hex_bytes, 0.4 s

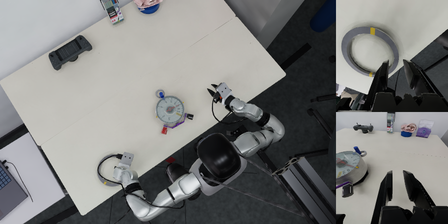R 185 1305 372, -65 42 64, 70 0 71, 21. L -204 1394 -4, 1 100 2, 96 0 -27, 30. Camera 1440, -1 98 20, 100 1 0

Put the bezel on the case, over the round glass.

800800800800800800C0B80380289F800800800A6E
